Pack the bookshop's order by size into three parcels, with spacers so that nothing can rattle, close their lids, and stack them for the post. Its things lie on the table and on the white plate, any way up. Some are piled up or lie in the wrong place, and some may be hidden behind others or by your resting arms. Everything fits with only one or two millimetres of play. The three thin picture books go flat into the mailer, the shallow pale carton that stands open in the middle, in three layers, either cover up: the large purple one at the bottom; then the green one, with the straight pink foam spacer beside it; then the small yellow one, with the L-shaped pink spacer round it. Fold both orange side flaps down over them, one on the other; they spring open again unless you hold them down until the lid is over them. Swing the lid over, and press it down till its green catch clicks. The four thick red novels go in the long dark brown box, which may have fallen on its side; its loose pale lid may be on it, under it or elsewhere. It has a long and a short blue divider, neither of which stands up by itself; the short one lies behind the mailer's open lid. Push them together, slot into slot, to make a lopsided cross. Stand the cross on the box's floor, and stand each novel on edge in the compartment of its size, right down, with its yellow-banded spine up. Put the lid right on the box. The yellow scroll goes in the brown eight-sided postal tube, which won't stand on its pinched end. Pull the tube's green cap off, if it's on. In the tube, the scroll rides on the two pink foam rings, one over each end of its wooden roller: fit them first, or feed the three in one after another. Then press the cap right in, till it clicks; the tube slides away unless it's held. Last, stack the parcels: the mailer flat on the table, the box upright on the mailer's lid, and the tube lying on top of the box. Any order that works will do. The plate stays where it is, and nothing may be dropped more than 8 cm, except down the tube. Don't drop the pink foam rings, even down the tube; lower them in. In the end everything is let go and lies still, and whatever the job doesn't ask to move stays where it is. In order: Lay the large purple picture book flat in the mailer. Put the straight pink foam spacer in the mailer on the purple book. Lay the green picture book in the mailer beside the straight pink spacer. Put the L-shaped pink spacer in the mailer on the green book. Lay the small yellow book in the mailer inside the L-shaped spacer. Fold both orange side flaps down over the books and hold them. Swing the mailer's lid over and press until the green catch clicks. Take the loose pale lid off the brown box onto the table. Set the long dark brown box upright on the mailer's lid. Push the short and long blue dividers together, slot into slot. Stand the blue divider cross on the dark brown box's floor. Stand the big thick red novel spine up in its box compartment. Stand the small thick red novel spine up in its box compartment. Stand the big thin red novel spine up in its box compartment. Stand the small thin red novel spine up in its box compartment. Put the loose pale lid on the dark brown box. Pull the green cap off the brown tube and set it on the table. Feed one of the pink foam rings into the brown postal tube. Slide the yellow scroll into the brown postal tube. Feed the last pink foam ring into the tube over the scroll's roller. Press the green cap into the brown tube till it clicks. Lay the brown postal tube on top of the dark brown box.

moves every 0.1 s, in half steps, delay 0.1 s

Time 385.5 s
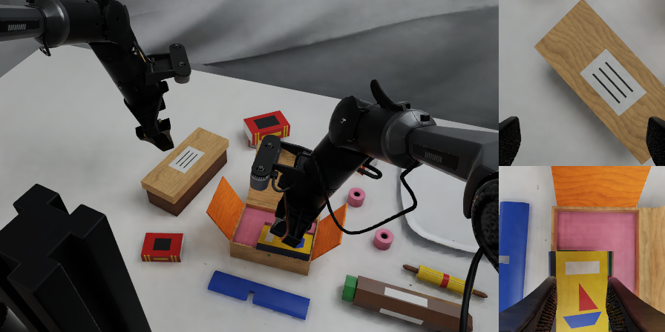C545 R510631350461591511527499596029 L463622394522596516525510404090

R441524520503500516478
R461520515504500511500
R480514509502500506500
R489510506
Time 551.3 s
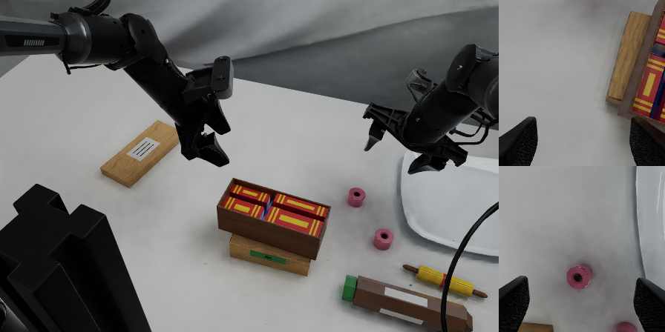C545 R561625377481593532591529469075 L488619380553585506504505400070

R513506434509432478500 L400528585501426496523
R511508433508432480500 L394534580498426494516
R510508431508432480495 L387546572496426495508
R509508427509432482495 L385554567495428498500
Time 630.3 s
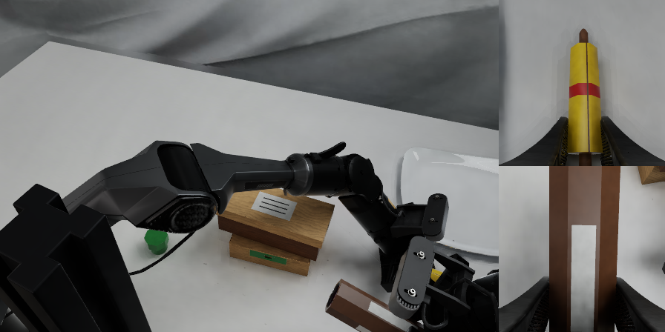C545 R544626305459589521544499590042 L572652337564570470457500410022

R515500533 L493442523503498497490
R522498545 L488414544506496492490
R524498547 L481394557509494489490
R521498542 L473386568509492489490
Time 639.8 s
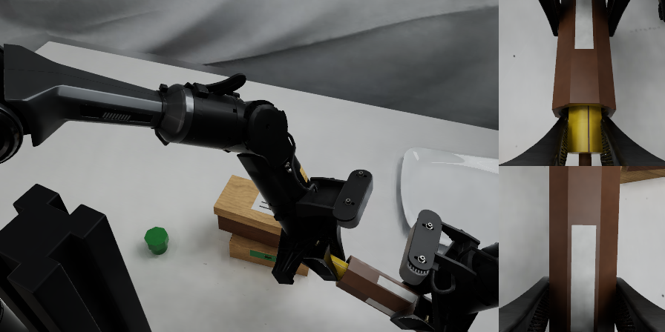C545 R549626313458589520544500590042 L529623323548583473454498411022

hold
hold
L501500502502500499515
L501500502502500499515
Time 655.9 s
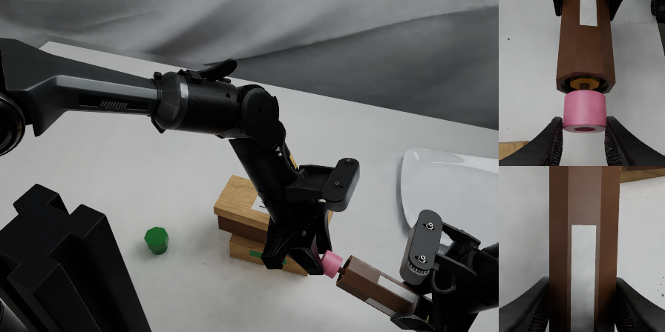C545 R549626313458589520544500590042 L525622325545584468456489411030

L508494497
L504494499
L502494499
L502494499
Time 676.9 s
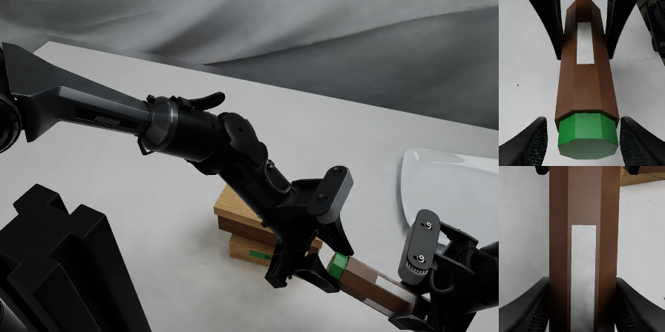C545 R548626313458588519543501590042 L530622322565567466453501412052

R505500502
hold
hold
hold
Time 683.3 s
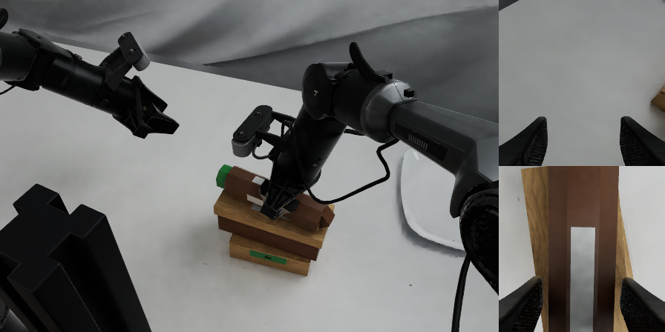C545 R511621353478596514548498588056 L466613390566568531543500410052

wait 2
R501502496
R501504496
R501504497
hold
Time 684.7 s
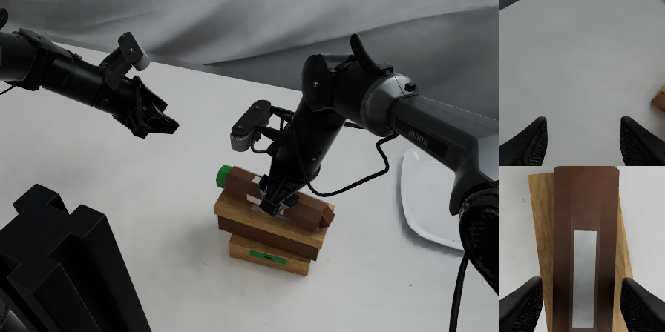C545 R510618353477596513547499588056 L466613390566568531543500410052

R591444539509526501500
R622466547507536502500
R630478547506538500500
R633482537506538500500
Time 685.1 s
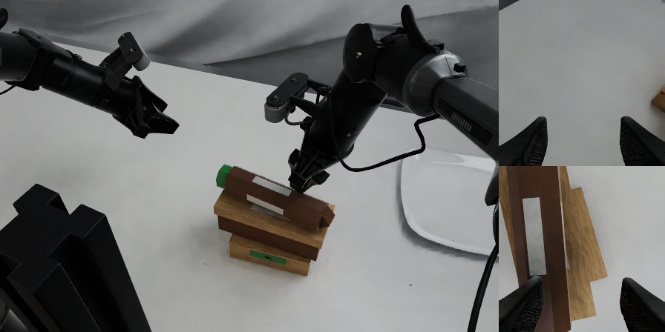C545 R524611358478596518557498582056 L466613390566568531543500410052

R633484531506538498500
R635486524504538499500
R635492519504538499500
R635494511502536499500
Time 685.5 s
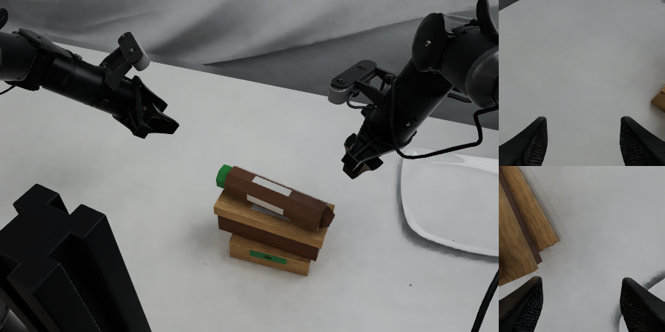C545 R545611363482596523573498569056 L466613390566568531543500410052

R633496505502536499500
R610504501499530498500
R590514497497526499500
R554520496496516499500
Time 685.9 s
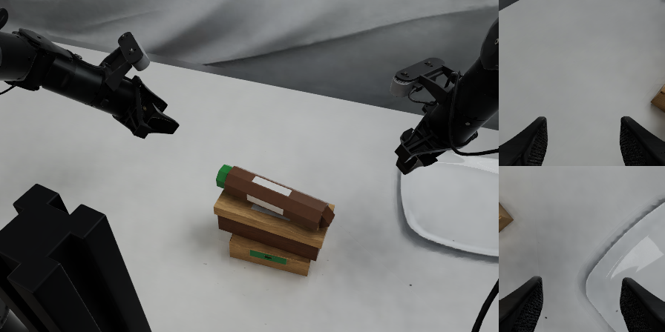C545 R564611364486596525584498554056 L466613390566568531543500410052

R529526499494508500500
R513520500496504499500
R508512499
R508504499
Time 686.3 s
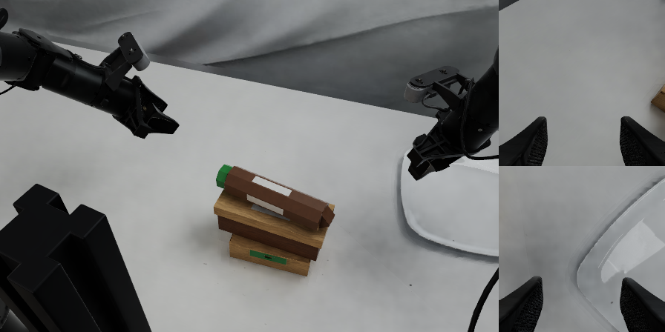C545 R568614364486596523586500551056 L466613390566568531543500410052

R508502499
R508502499
R508502499
R506502500
R506500500
R504500501
hold
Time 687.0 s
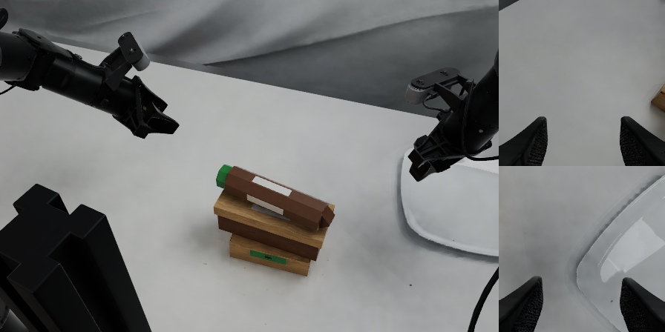C545 R569614363487596523586500550056 L466613390566568531543500410052

hold
hold
hold
hold
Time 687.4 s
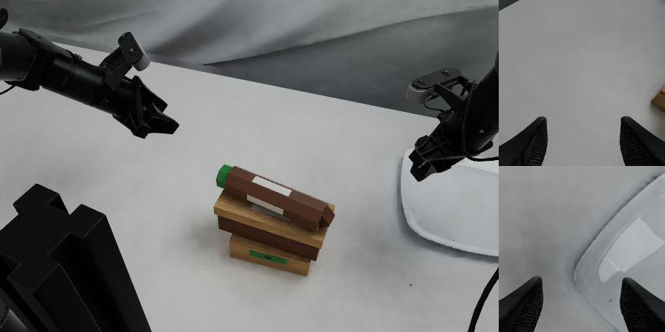C545 R569615363487596523587500550056 L466613390566568531543500410052

hold
hold
hold
hold
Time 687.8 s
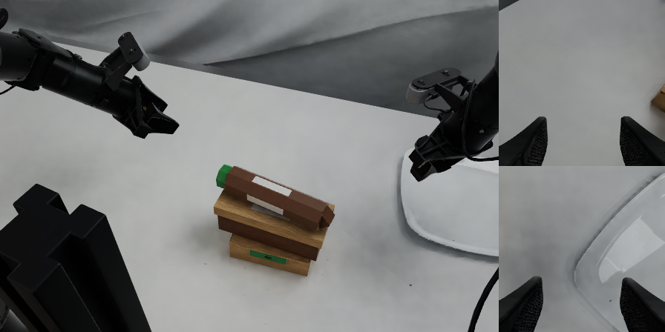C545 R569615363487596523587500550056 L466613390566568531543500410052

hold
hold
hold
hold
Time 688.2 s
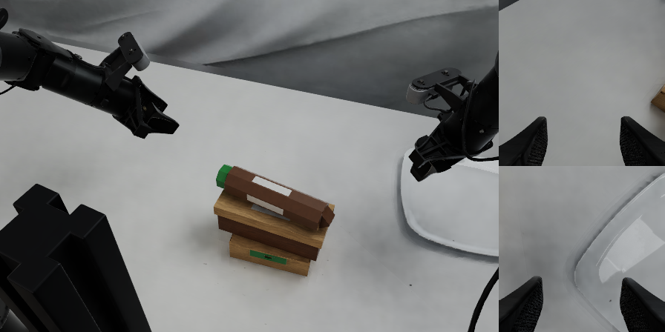C545 R569615363487596523587500550056 L466613390566568531543500410052

hold
hold
hold
hold
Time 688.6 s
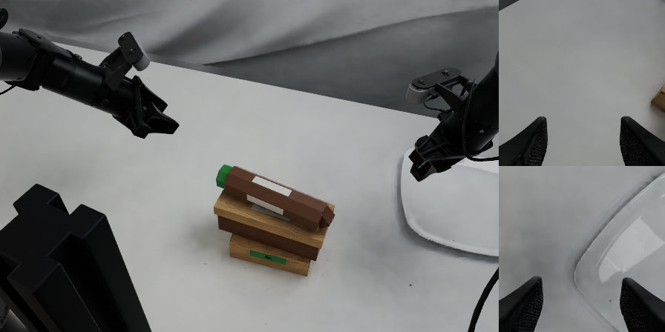C545 R569615363487596523587500550056 L466613390566568531543500410052

done
